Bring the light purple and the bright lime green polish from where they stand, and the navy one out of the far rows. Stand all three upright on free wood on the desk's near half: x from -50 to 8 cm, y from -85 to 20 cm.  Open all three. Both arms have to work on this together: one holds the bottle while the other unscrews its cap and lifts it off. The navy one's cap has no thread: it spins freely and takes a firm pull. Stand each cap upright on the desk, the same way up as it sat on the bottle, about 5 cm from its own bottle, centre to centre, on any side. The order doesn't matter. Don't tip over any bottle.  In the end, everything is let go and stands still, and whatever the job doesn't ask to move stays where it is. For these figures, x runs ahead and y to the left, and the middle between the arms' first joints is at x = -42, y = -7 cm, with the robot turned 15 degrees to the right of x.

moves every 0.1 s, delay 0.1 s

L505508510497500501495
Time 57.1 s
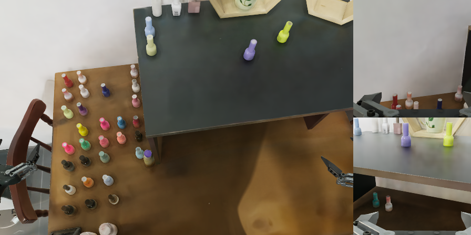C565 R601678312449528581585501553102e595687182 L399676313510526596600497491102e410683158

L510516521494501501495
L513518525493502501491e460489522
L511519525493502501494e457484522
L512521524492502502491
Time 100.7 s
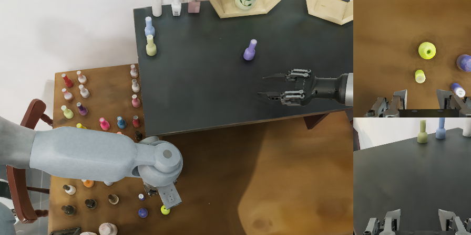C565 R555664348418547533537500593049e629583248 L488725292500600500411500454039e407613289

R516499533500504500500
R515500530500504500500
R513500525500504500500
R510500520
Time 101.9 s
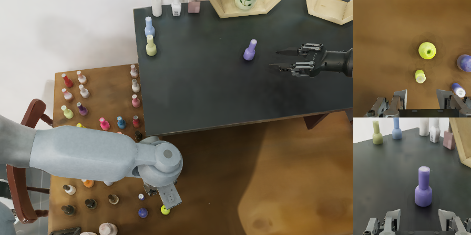C565 R566664370422547541546500589049e627588261 L488725292500600500411500454039e408612289

R501499506
R501499505
R500499503
hold
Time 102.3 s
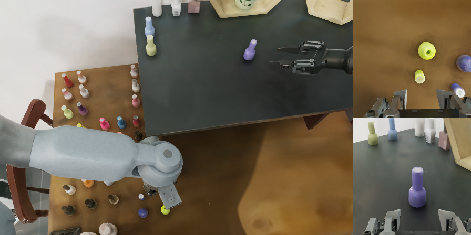C565 R566663372422547541547500588049e627588262 L488725292500600500411500454039e408612289

hold
R498499500
R498499500
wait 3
R488505505
R477511511
R471515513
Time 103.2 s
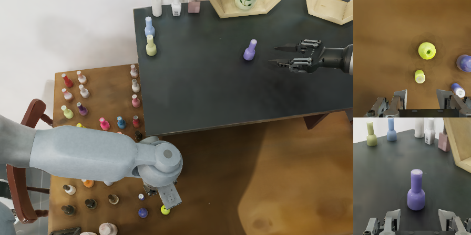C565 R563664374422546542547500588049e626588264 L488725292500600500411500454039e408612289

R472516512
R483510507
R486509506
R486509509
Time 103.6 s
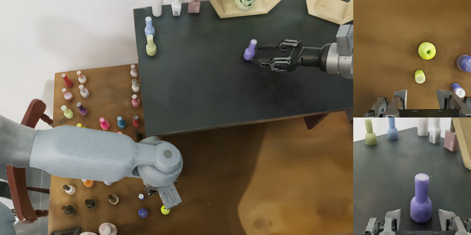C565 R554669378422546541547500588049e621588272 L488725292500600500411500454039e408612289

R488509507
R495504503500501499460e500503502
R500501502500501499460
R500499500500500500461
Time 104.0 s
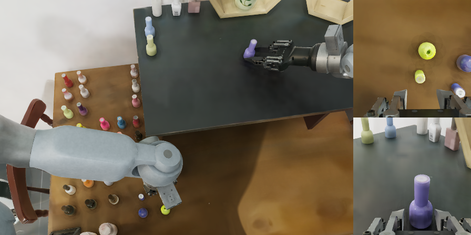C565 R550671379422547541547500588028e620588274 L488725292500600500411500454039e408612289

R501500500500500500472
R501500500500501500472
R501500500500501500472
R504487498
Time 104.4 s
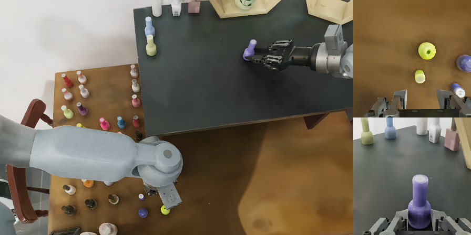C565 R550671379422547542547500588028e621588273 L488725292500600500411500454039e408612289

R507473497
R505478499
R501492500
R501501498
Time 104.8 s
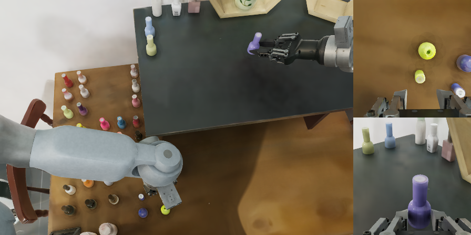C565 R552664379422547542547499588028e621586270 L488725292500600500411500454039e408612289

hold
hold
hold
hold
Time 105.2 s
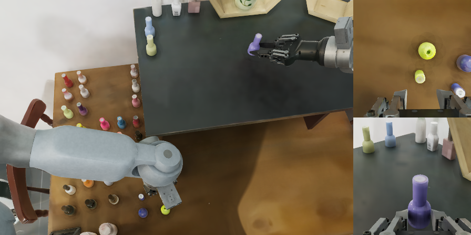C565 R552664379422547542547500588028e622586269 L488725292500600500411500454039e408612289

R497500486500497500490
R494501472500495500490
R492500466500494501490
R491499465500494501490
R491498466500494501490
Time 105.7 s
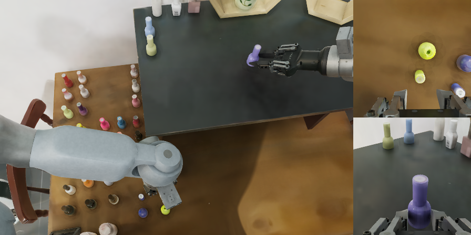C565 R550665366419547536540500592028e626586263 L488725292500600500411500454039e408612289

R490498466500493501490
R491499466500494500490e513510478
R491499466500494500490e514512476
R490497466500494501490
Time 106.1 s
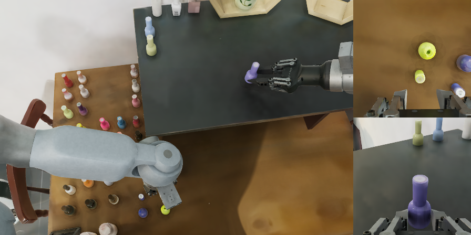C565 R548665354417548529533500594028e629588256 L488725292500600500411500454039e408612289

R491498466500494501490
R491498466500494501490
R491499466500494501490
R491499466501494500490
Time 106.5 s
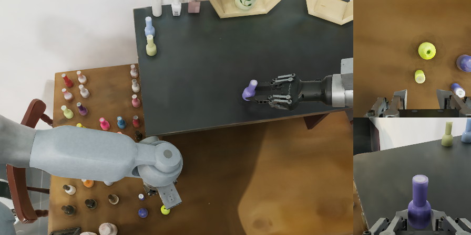C565 R545665338414547520523500597028e633591247 L488725292500600500411500454039e408612289

R492499465501494500490e505504480
R491498465500493501490e504502481
R491498466500494501490
R492500466500494500490
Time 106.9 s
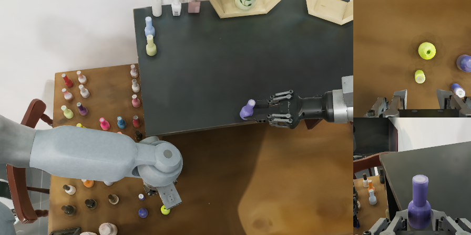C565 R542665324413547513515500599028e635590240 L488725292500600500411500454039e408612289

R492500465500494500490
R492502466500494500490
R491504465500494500490
R490510468500495500490
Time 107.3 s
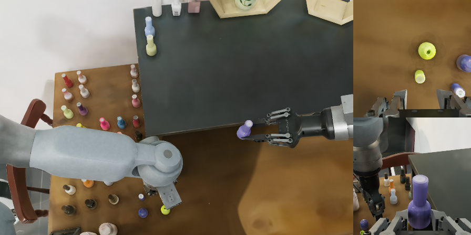C565 R540666312412547506507500600028e633586235 L488725292500600500411500454039e408612289

R489515470500496499490
R488520475499497500490
R487523478e504508501
R487528484
